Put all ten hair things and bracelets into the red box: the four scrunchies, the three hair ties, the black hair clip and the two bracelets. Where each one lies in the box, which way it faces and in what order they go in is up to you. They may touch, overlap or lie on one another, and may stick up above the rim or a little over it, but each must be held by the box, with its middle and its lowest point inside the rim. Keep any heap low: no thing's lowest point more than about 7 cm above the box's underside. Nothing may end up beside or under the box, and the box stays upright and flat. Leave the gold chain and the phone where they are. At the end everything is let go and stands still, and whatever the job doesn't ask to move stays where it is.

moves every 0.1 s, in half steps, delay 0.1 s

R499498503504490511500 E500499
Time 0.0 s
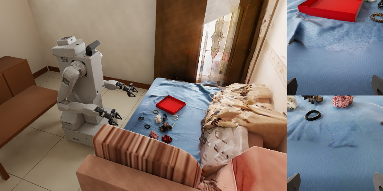C534 R448811591589535470468500405089e299801645 L484808708589534470468502405089e331800753 E500544

R497490503505480522500
R496486501504474524500
R499472492501474521500
R499480498502472525500
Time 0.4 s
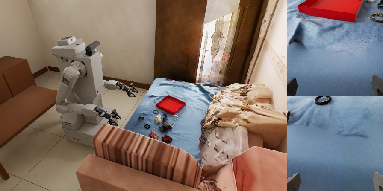C534 R446813593584552487484502401089e299802634 L484808708589534470468502405089e331800753 E500544

R500482500500472525500
R503480495497474524500
R503480495495474523500
R501480497495474523500e502394209
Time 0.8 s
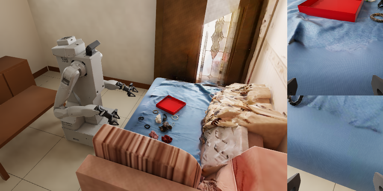C534 R445812593575566502501503400089e300800614 L484808708589534470468502405089e331800753 E500544

R496488501493468530500e514348163
R490492503492460540500e542306135
R485492499488454548500e574266114
R483490493485448556500e607224101
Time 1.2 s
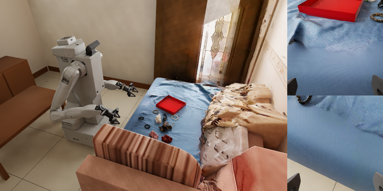C534 R447809596573568509510503401089e302794593 L484808708589534470468502405089e331800753 E500544

R475494489479444566500e636184100
R467498481476440573500e667146104
R456500468469436580500e694108116
R445502448461436586500e718072136
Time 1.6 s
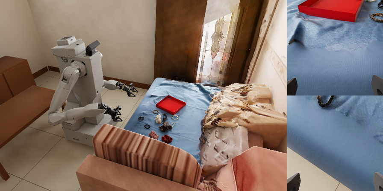C534 R451807605567571521526504403089e310786574 L484808708589534470468502405089e331800753 E500544

R432504428453434593500e736038160
R420512404453444589500e710052191
R410520380451454590500e684064214
R402526355450462586500e659074233
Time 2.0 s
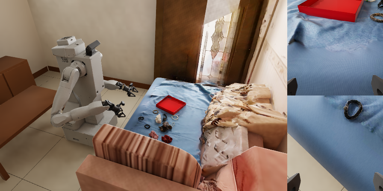C534 R456804617561573530540504409089e322780562 L484808708589534470468502405089e331800753 E500544

R395530332450470584500e635084252
R391532315449478582500e612098270
R388536299450484578500e590114287
R386536287451492575500e571130306
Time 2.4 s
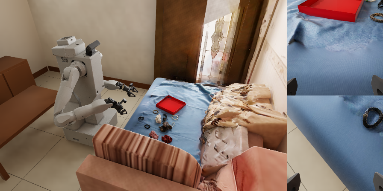C534 R457803624554576535551503414089e332772553 L484808708589534470468502405089e331800753 E500544

R387536278452498571500e553146323
R389534271453502568500e538166338
R393532270455508563500e522186354
R397528269459512560500e508206369
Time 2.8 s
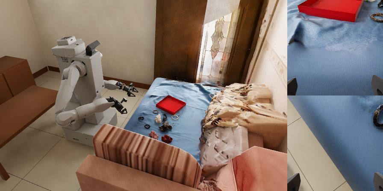C534 R455804625547581535557502418089e339762545 L484808708589534470468502405089e331800753 E500544

R401524274461514555500e497226383
R406520278464518550500e487248397
R413518286467520547500e479272410
R419512299471520541500e473294423
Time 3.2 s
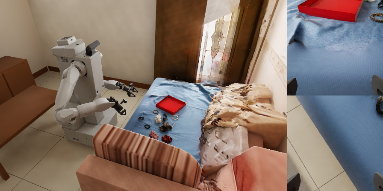C534 R452807620539587531559502420089e343751539 L484808708589534470468502405089e331800753 E500544

R428508313474522536500e468316435
R435502328476522531500e465340444
R446498347481520525500e466362454
R455494368483518520500e467386464
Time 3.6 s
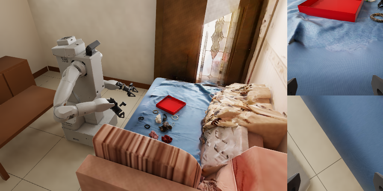C534 R447809610532591525558502418089e343740534 L484808708589534470468502405089e331800753 E500544

R464492390486516515500e470408472
R473488412489514512500e474430479
R485486435492510507500e481450487
R495484459494506502500e487470492
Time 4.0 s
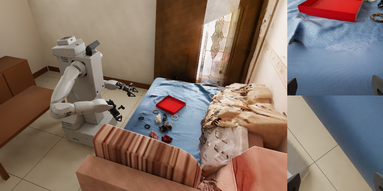C534 R442810599526595519553503415089e341731531 L484808708589534470468502405089e331800753 E500544

R506484479
R510488497
R504494505
R502496506
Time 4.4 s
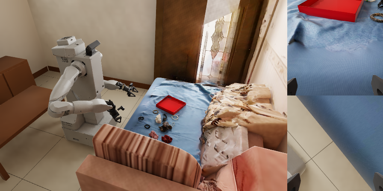C534 R442808595527595517551501414089e340728530 L484808708589534470468502405089e331800753 E500544

R501498504
R501498504
R502498506
R501498504
R501498504
R501498504
R501498504
R501498504
R501498504
hold
B504503501
B508506503
B512509504
B515511505
B516511505
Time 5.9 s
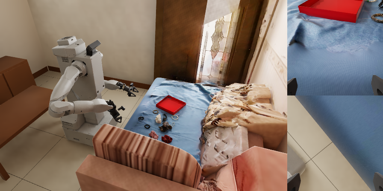C534 R445808596527595516551501414089e342728531 L486808709589534470468502405089e333800754 E500544

B517512506
B517512506
B517512505
B517512505
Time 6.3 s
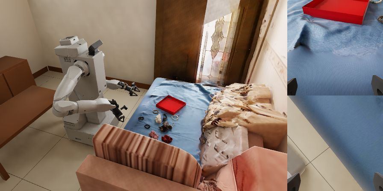C534 R451808598526595517552500415089e349728532 L491808712590534472469502405089e337800755 E500544

B517512505
B517512506
B517512506
B517512506
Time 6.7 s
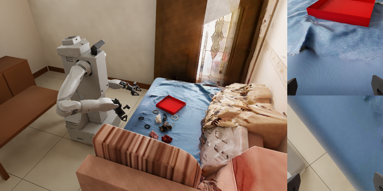C534 R457808601526595517553500415089e355728533 L495808715590534473470502405089e341800756 E500544

B517511506
B517511505
B516511505
B516512505
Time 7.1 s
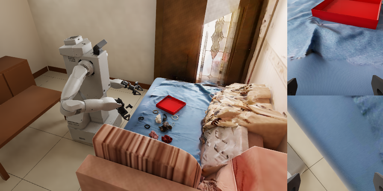C534 R462808603526595517554500416089e362728534 L500808718590534474471502404089e345800757 E500544

B516512506
B517512506
B517512506
B517512506
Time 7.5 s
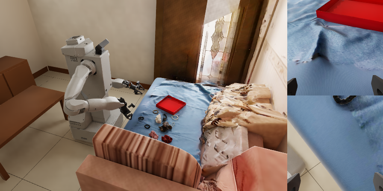C534 R468808606526595518555501417089e368728536 L504808721591534475473502404089e349800759 E500544

B517512505
B517512505
B517512505
B517512506
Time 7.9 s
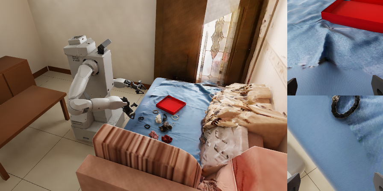C534 R474808608526595518556501417089e375728537 L508808724591534476474502404089e353800760 E500544

B517512506
B517512506
B517512506
B517511505
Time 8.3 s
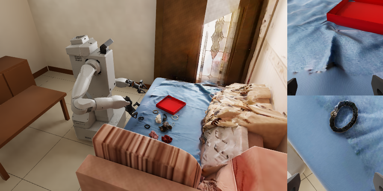C534 R480808611525595518557501418089e382728539 L513808727591534477475502403089e357800761 E500544

B517511505
B517511506
B517512506
B517512506
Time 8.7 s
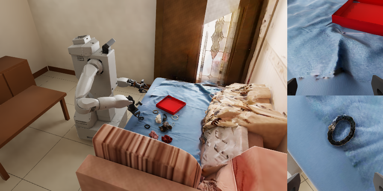C534 R485808614525595519558501419089e388728541 L517808730591534478476502403089e361800762 E500544

B517512505
B517512505
B517512505
B516512506
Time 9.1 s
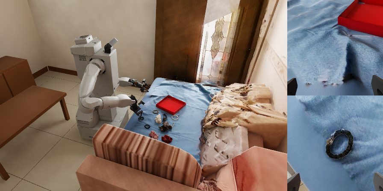C534 R491808617525595519559501419089e395728542 L522808733592534479477502403089e365800764 E500544

B516512506
B516511506
B517511506
B517511505
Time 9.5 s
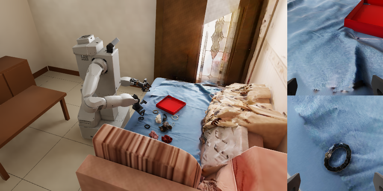C534 R497808620525595519560501420089e401728544 L526808737592534480478502402089e369800765 E500544

B517512505
B517512505
B517512506
B517512506
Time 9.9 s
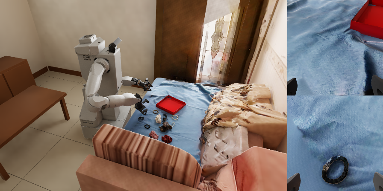C534 R502808623524595519561501421089e408728546 L530808740592534481479502402089e373800767 E500544

B517512506
B517512506
B517512505
B517511505
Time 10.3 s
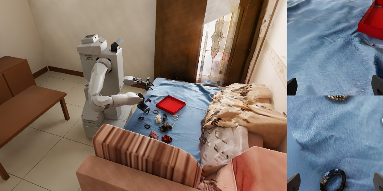C534 R508808626524595520562501422089e414728548 L534808744592534482481502402089e377800768 E500544

B517511505
B517511506
B517512506
B517512506
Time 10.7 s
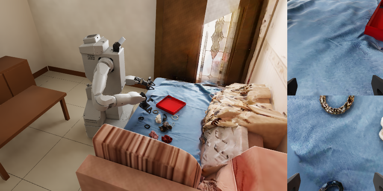C534 R513808629524595520563501422089e421728550 L538808747593534483482502402089e380800770 E500544

B517512506
B517512505
B517512505
B517512506
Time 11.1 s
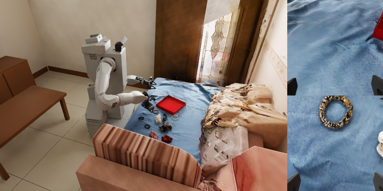C534 R519808632524595520564501423089e427728552 L542808751593534485483502401089e384800772 E500544

B517511506
B517511506
B517511505
B517512505
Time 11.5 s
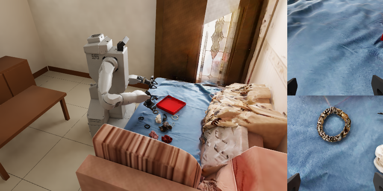C534 R524808636524595521565501424089e434728554 L546808754593534486484502401089e388800773 E500544

B517512505
B513509504
B508506502
B504503501
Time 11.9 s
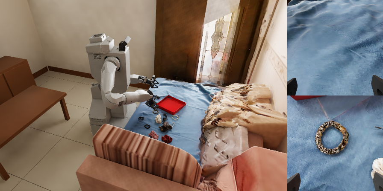C534 R529808638523595521565501424089e439728556 L550808757593534487485502401089e391800775 E500544

hold
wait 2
R505514505
R510528513500502500500
R514544524502504500500
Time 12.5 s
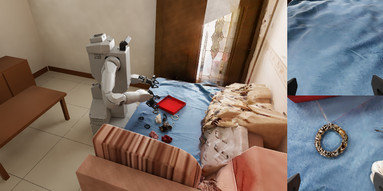C534 R531809639525595520565499424089e441729557 L550808757593534487485502401089e392800775 E500544

R514550528
R508558529503502504500
R510556527500504502500e539522517
R511546523e534516513
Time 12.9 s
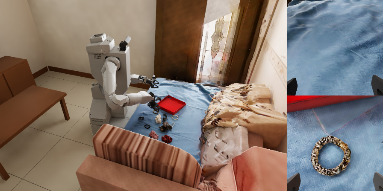C534 R534819643525595520562500422089e446734560 L550808757593534487485502401089e392800775 E500544

R507534519
R520512511
R513514506
R505514505
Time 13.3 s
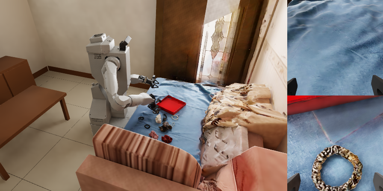C534 R535824646524595520563501422089e450736561 L550808757593534487485502401089e392800775 E500544

R503512506
R503512504500500500495
R503512504500500500495
R500514502500500502490
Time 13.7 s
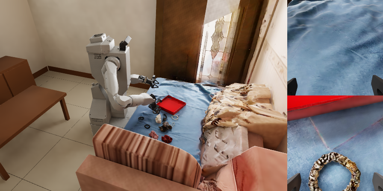C534 R536825647525595520562500422084e452737562 L550808757593534487485502401089e392800775 E500544

R499514504500500502490
R498510502500500500490
R498508500500500500490
R500508498500500500490
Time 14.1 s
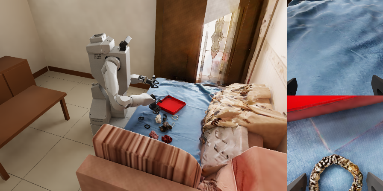C534 R536826648524595521563502422069e452737562 L550808757593534487485502401089e392800775 E500544

R501508496498500498490
R503506494498502498490
R505506493496502499490
R505494491496502499490
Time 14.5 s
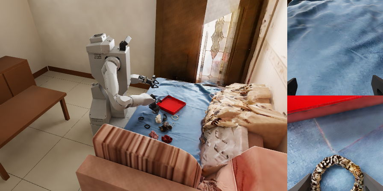C534 R536826648523595522563503422059e452737562 L550808757593534487485502401089e392800775 E500544

R505482491498500498490
R506466497498500498495
R505456503498500500495
R518448510500500498495
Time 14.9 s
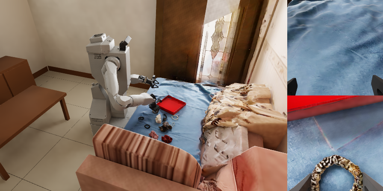C534 R536822648523595520562502422058e453737562 L550808757593534487485502401089e392800775 E500544

R524452513502500498505
R515474508
R505492503e510490501
Re506490499
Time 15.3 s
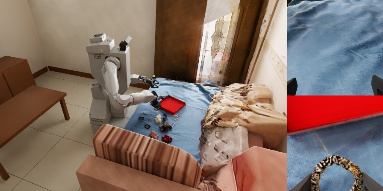C534 R539816648524595520562501421058e454735562 L550808757593534487485502401089e392800775 E500544

hold
R502496502
R504496501
R502498502
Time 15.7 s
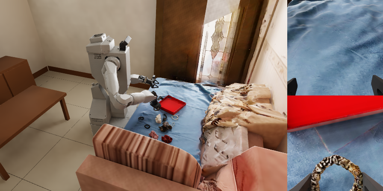C534 R538817648523595520562501421058e455734562 L550808757593534487485502401089e392800775 E500544

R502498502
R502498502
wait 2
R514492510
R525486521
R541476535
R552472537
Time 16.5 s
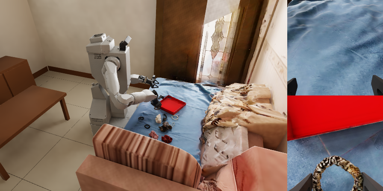C534 R542814652524595521562502422052e459734564 L550808757593534487485502401089e392800775 E500544

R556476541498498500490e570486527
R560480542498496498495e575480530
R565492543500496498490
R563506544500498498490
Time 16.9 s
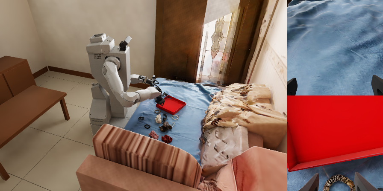C534 R554811659524595520563500422043e471734569 L550808757593534487485502401089e392800775 E500544

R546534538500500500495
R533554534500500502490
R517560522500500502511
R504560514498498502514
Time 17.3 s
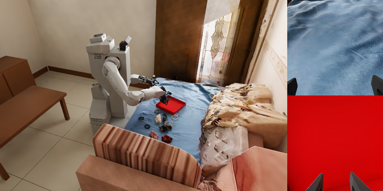C534 R564816665526594520563500422033e479736575 L550808757593534487485502401089e392800775 E500544

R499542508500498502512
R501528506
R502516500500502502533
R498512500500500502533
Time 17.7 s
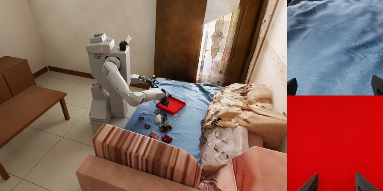C534 R564822666525595521563500423057e481738578 L550808757593534487485502401089e392800775 E500544

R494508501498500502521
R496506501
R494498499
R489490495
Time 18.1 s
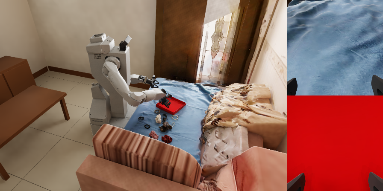C534 R564822667525595521563500423077e481738578 L550808757593534487485502401089e392800775 E500544

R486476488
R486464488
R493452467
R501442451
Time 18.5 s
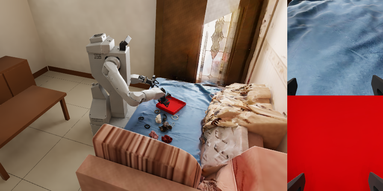C534 R561817666523595521564501423077e480736576 L550808757593534487485502401089e392800775 E500544

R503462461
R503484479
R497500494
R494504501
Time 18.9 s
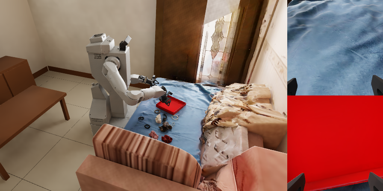C534 R564809660526595520562500422077e477732572 L550808757593534487485502401089e392800775 E500544

R494506499
R494506499
R494506501
R494506501
R496506499
R494504499
R494506501
R494506499
R496506501
R483496492
R472488486500502500500
R450488477500508502500
R446492461498516502500
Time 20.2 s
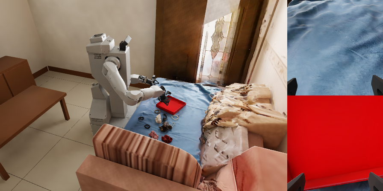C534 R558808660525595520562501422077e474732571 L550808757593534487485502401089e392800775 E500544

R440496458500520502506
R434500463500520502506
R432504463500518502506
R437504464500518502500
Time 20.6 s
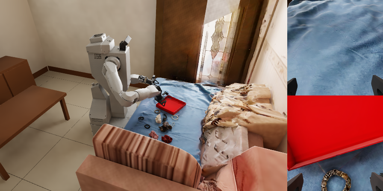C534 R548806654528595517551500414083e464731565 L550808758593534487485502401089e392800775 E500544

R458504475500512502500
R463508479500508502500
R463508479500508502500
R461510479500508502500
